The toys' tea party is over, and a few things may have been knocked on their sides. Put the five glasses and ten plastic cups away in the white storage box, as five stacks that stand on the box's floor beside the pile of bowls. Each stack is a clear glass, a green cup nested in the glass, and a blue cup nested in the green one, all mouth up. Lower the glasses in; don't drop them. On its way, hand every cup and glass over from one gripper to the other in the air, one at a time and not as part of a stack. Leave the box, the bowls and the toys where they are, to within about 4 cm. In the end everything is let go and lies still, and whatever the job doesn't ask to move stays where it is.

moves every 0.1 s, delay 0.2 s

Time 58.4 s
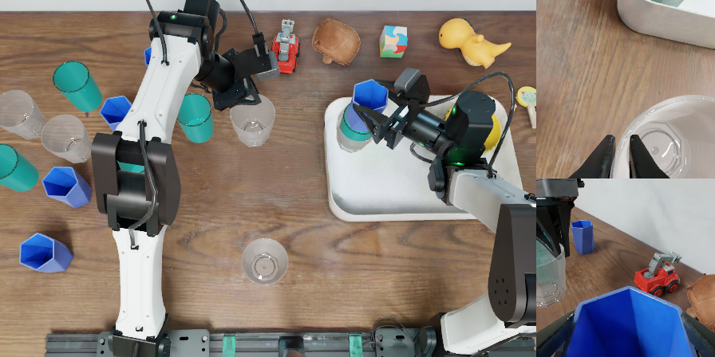C571 R547680350424518563564501577060 L500694354559581500518487402011

L502448504511500494491
L502450504511500494491
L502452502510500494491
L502453502510500495491
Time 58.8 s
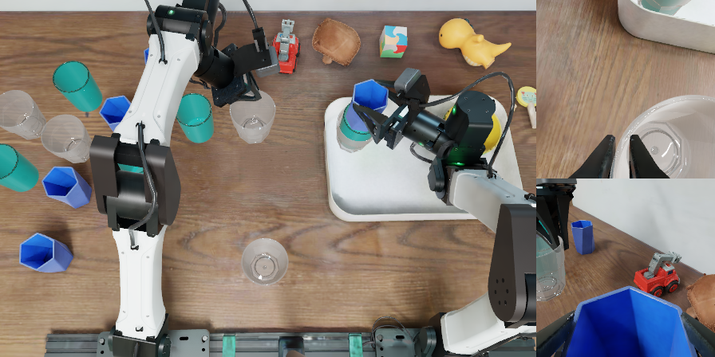C571 R547680350424518563564501577060 L500691355559581501518488402011

L502454502510500495491
L502455503510500494491
L501455503509500495491
L502455502509500495491
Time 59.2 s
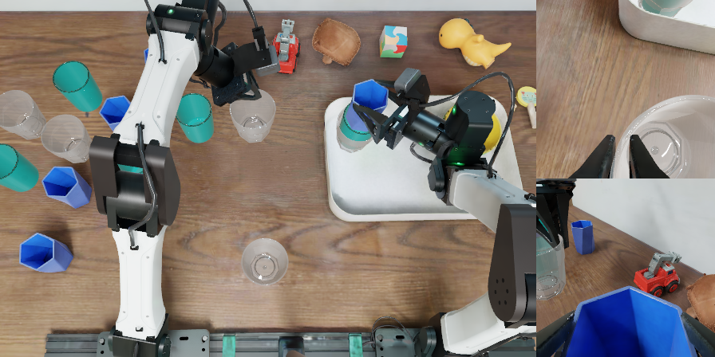C571 R547680350424518563564501577060 L500690355559581502518489402011

L502460502509500495491
L501472501506500496491
L500487501503500497491
L498501502
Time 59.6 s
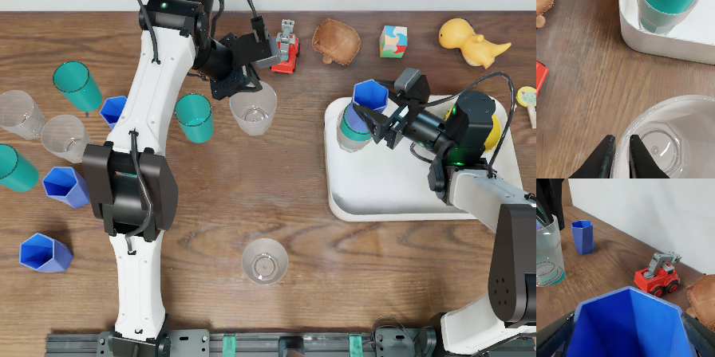C571 R547680350424518563564501577060 L501681355561579507517495402011

L498506501
L499507500
L500507500
L500507500
